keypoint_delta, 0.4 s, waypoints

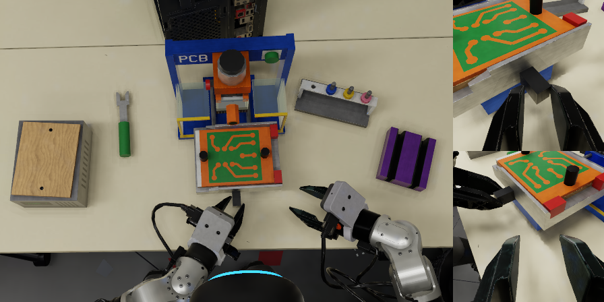R 123 853 164, -80 42 43, 48 2 87, 35. L 13 880 160, 47 37 80, 86 -1 -50, 22. Camera 938, 0 96 28, 100 0 0

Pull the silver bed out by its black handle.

R467474523512493538520492522 L501497496510499493492500504
